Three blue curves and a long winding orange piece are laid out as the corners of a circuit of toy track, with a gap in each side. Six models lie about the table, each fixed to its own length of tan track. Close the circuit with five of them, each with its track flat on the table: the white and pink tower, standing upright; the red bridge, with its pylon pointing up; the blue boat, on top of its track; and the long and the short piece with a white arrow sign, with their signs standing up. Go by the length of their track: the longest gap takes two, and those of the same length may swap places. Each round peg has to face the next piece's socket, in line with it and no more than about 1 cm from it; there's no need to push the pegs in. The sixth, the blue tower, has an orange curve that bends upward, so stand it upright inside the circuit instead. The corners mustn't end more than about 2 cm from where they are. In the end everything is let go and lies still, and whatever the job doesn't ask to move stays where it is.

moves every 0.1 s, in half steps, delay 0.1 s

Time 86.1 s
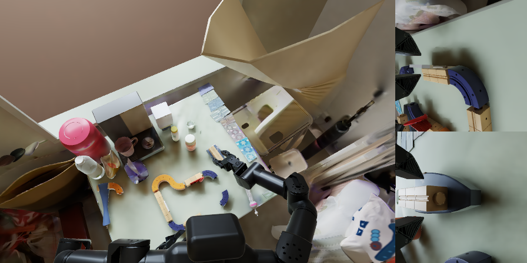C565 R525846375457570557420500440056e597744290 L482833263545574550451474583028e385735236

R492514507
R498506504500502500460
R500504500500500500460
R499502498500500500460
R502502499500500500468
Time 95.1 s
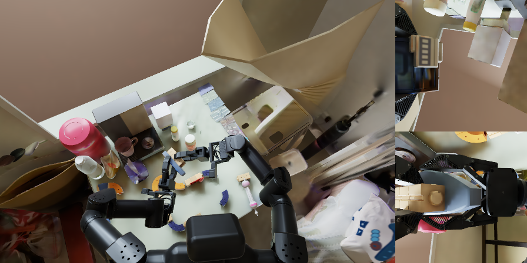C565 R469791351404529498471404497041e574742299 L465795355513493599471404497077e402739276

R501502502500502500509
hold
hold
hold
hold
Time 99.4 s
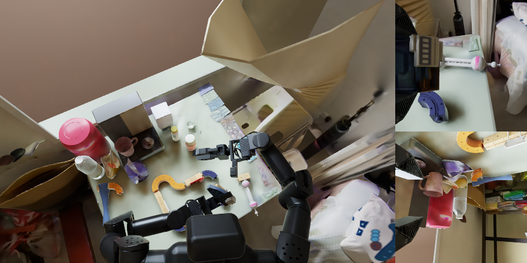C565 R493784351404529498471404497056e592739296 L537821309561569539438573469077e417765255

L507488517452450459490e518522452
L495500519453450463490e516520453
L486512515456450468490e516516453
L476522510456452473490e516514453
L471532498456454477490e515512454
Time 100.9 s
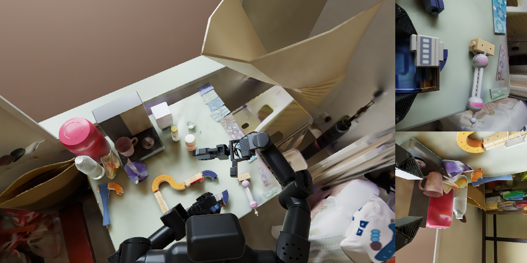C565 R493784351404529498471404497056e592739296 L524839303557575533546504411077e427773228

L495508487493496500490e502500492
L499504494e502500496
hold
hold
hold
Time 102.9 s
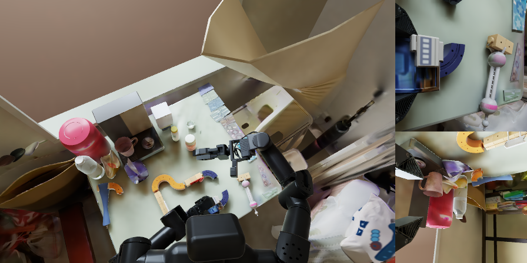C565 R493784351404529498471404497056e592739296 L522850301556577531549499413077e429773226

L501516502
L501512502
L501508502
hold
hold
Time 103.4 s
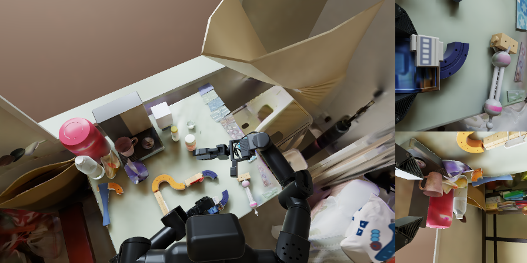C565 R493784351404529498471404497056e592739296 L522853301556577531549500413077e429774227

L500500500500498500522
L500500500500498500522
L502500499500500500520
L500500500500500500509
hold
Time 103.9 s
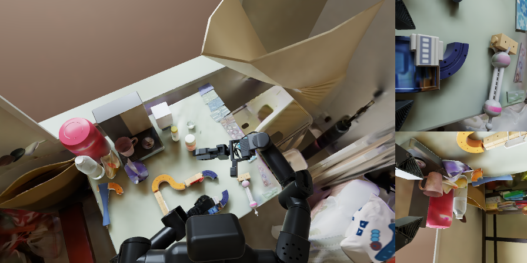C565 R493784351404529498471404497056e592739296 L522853301556577531549500413098e429774226

hold
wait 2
L492488495
L482476490
L465458481
L455448475
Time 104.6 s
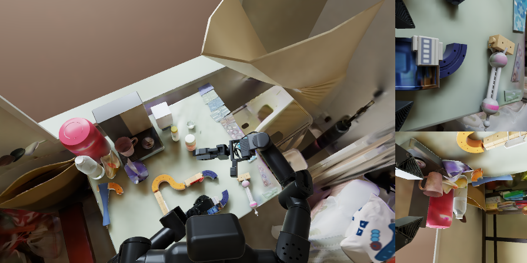C565 R493784351404529498471404497056e592739296 L520849300556577532549500413099e427773225

L462454479
L470468481
L484484489
L492496495
hold
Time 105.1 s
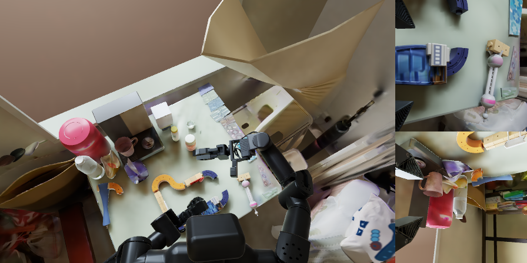C565 R493784351404529498471404497056e592740295 L514840296556577532549500413099e420769221

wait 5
R498502497498500501500e498502501
R499506487491502505500e500510493
R500512472480506514500e505526481
R503524459472508519500e508542467
R507530449463512524500e512552453
R512530446457518530500e518558440
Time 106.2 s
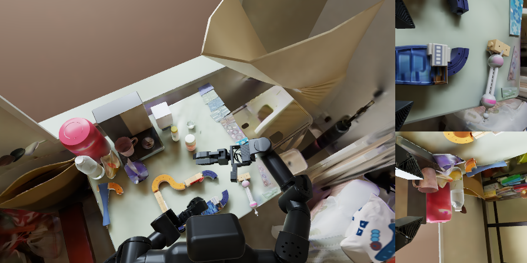C565 R492785346402517499483402513056e593745291 L513840296556577531549500413099e419769221

R524538442451522531500e522562427
R535544442446526534500e522564415
R549552445444530535500e522560403
R563562449440536533500e523554393
R581570452438540532500e525546385
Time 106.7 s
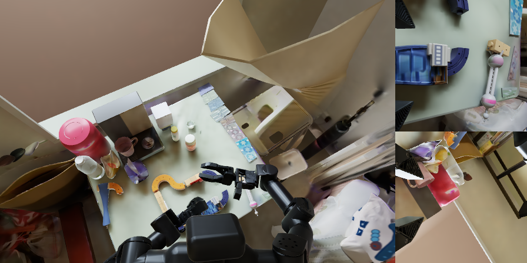C565 R503793334404487526526422557056e599760268 L513840296556577531549500413099e419769221

R597584447437542531500e525534381
R611596444437546528500e524524379
R623608434439548522500e525512378
R633612423440548517500e525500378
R641614412443548513500e524488384
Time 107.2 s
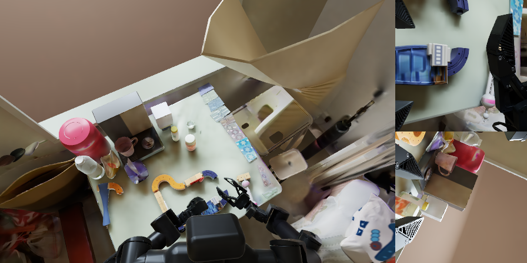C565 R530813324426489566565465568056e605765242 L513840296556577531549500413099e419769221

R641612400448546510500e521480394
R637606391450544506500e518474405
R633594386454540501500e518468413
R619580387461534500500e516466425
R604564397467530499500e513470439
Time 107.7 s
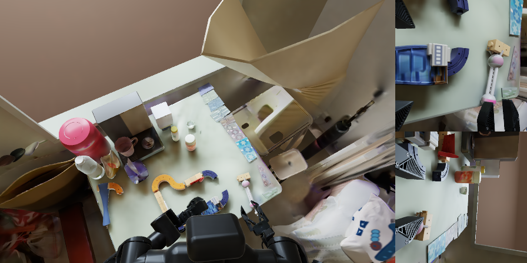C565 R566838301458519589590496543056e610760218 L513840296556577531549500413099e419769221

R585550408473524497500e511472452
R563534430480518498500e507478465
R536518458487510498500e505486481
R515506482496504500500e502494492
R504500495
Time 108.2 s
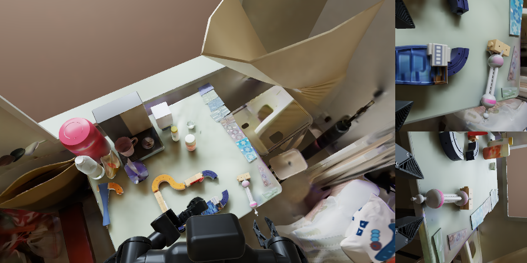C565 R582847284473536589596501528056e612755209 L513840296556577531549500413099e419769221

hold
hold
hold
R492508518500500500515
R486514536500500500515
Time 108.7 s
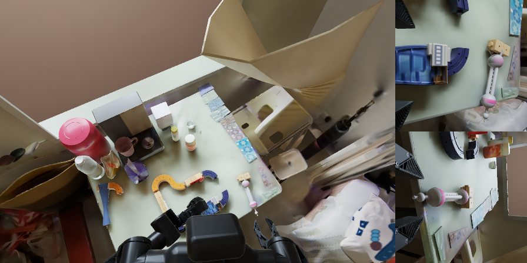C565 R583848284474536589596501528058e612755209 L513840296556577531549500413099e419769221

R483518557502500499511
R479520566
R486512550
R489512544
R485520546
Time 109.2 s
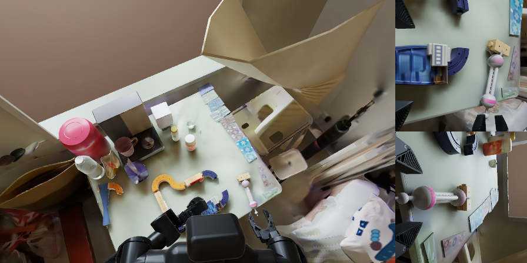C565 R579852297474536590596500528071e609760214 L513840296556577531549500413099e419769221

R485516549
R488512542
R493510527
R495506519
R498504508500500500460
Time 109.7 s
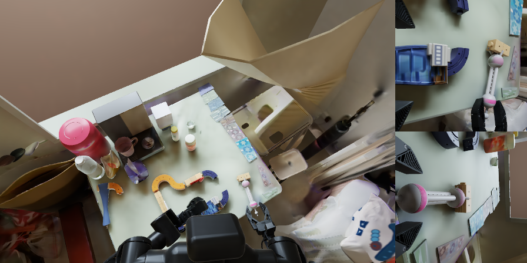C565 R576856306474536590596500528071e606763219 L513840296556577531549500413099e419769221

R499502503500500500460
R500502500498500501460
R500500500498500501460
R499500498500500500460
R501500497500500500460
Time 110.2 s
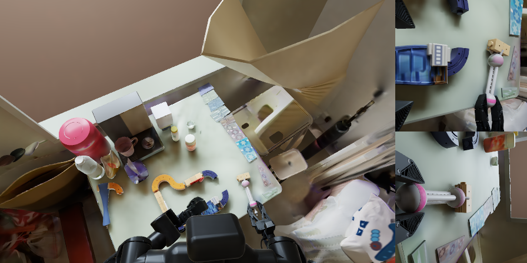C565 R576856307473536589596501528043e606763219 L513840296556577531549500413099e419769221

R502502499500500500460
R502490499
R500480500
R500454500
R498436497
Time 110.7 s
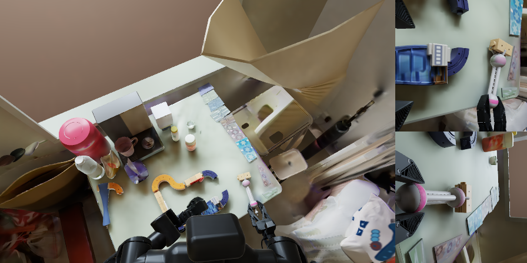C565 R576853307474536590596501528043e609761219 L513840296556577531549500413099e419769221

R498436497
R497444495
R499468498
R499490498
hold
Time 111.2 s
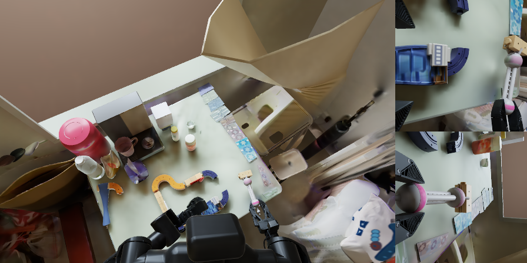C565 R576841307473536589596501528043e620752218 L513840296556577531549500413099e419769221

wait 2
R496498505e501500502
R483494519502494499490e502502511
R462486539506488499490e501506525
R445476560509482499490e499512538
R429468577511478498490e501512548
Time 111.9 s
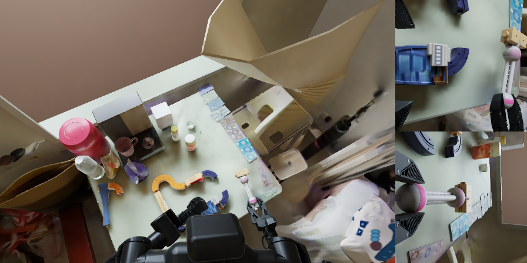C565 R571840311469535588594499534043e620752221 L513840296556577531549500413099e419769221

R420460589514474496490e501512560
R411450597518468494490e500510570
R410442602518466492490e502506578
R409434605520466486490e503498584
R411426604522466482490e501492588
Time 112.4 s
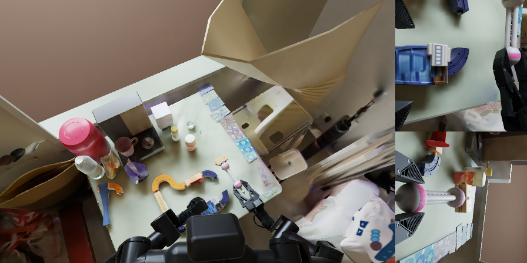C565 R549831332448528580581489557043e620754236 L513840296556577531549500413099e419769221

R416420601524466481490e500484591
R426418599523466477490e500476591
R436416596523468472490e502468590
R448412596523472472490e502460585
R458412590525474471490e501454581
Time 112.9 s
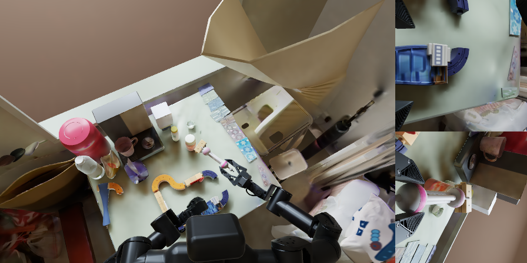C565 R528812357430529565553460575043e620748259 L513840296556577531549500413099e419769221

R470412587524478470490e502450573
R482414583523484468490e504446565
R492414577522488471490e503444556
R498418567519488473490e502446547
R503426561518492475490e503450540
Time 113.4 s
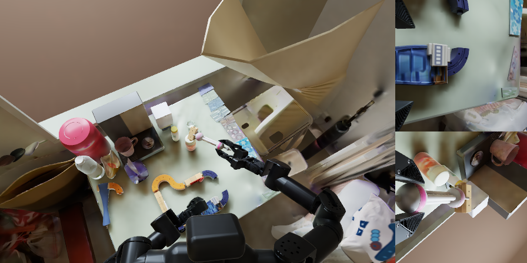C565 R524794375430538560527436572043e620737275 L513840296556577531549500413099e419769221

R507432554517496478490e502454531
R508444542513496483490e503462524
R507456531509498488490e502472515
R507474519507500491490e501482509
R501486506e502492503
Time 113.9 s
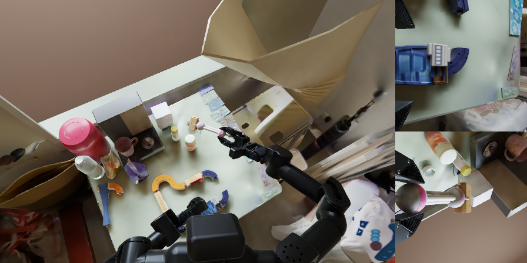C565 R526783385434542563516426566043e620729281 L513840296556577531549500413099e419769221

R501496502
hold
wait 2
R493498500497498499490e498498504
R468500493493496497490e489494516
R434500483490492494490e477490532
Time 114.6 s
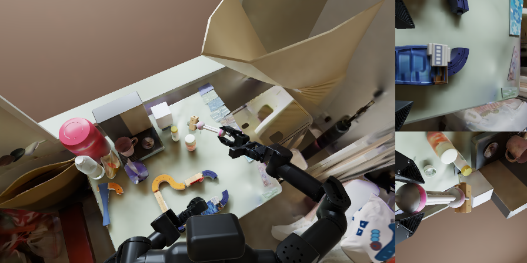C565 R525783385435543562514427566043e619727282 L513840296556577531549500413099e419769221

R397498463487482489490e463482547
R381500448483478482490e451472559
R378502431480476475490e441460565
R386508410478472467490e433446568
R409514394479472457490e426432567
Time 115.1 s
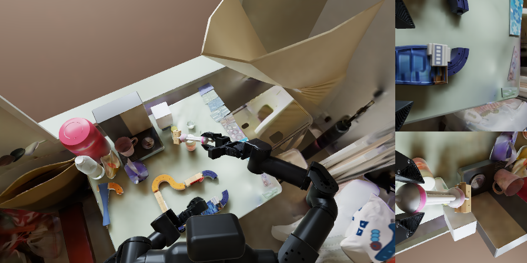C565 R498787369437567539488442580043e607718296 L513840296556577531549500413099e419769221

R447520387481472448490e420418561
R487522387483474440490e417408552
R537522401488482433490e414402539
R574512417493488430490e416400527
R605500438498492429490e420404515
